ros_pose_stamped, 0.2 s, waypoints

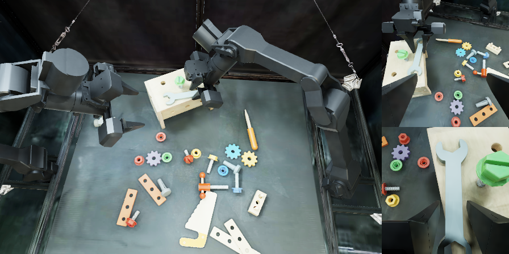R 245 -5 142, -13 51 -85, 97 25 0, 33. L 98 126 288, 23 -74 -63, -96 -29 0, 86. Camera -182 -18 793, 43 2 -90, 5 -100 0
right_pose: {position: {x: 0.2451, y: -0.0053, z: 0.1417}, orientation: {x: -0.590, y: -0.761, z: -0.166, w: 0.216}}
right_gripper: {position: 0.0333}
left_pose: {position: {x: 0.0979, y: 0.1262, z: 0.2879}, orientation: {x: 0.725, y: -0.538, z: 0.347, w: 0.254}}
left_gripper: {position: 0.0860}

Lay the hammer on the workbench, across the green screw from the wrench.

right_pose: {position: {x: 0.2453, y: -0.0103, z: 0.1517}, orientation: {x: -0.589, y: -0.759, z: -0.170, w: 0.217}}
right_gripper: {position: 0.0336}
left_pose: {position: {x: 0.1074, y: 0.1367, z: 0.2779}, orientation: {x: 0.725, y: -0.538, z: 0.347, w: 0.254}}
left_gripper: {position: 0.0732}
